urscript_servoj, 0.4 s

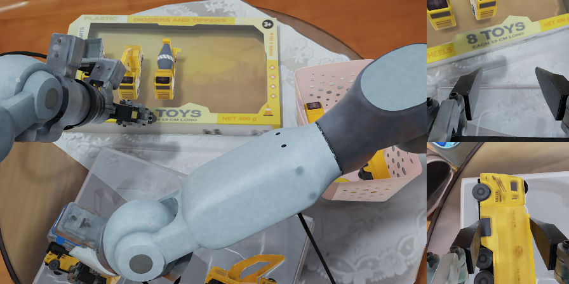R joints 23 84 -80 97 119 -27 43, 425 205 74, 32 39 -86, 79 -61 2, 49. L joints -45 -57 99 -82 -120 32 6, 615 44 162, 28 -49 -83, -60 -76 24, 55. Camera 99 71 931, 48 -15 -86, -30 -95 0
servoj([0.4045, 1.4584, -1.4013, 1.6945, 2.0821, -0.4720, 0.7542]) # right
rq_move(131) # right
servoj([-0.7846, -0.9942, 1.7363, -1.4232, -2.0985, 0.5638, 0.1030]) # left
rq_move(116) # left

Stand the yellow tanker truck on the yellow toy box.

servoj([0.4938, 1.3732, -1.4414, 1.8198, 1.9069, -0.5015, 0.6916]) # right
rq_move(237) # right
servoj([-0.8319, -0.9526, 1.7986, -1.4199, -2.0125, 0.5756, 0.2966]) # left
rq_move(103) # left
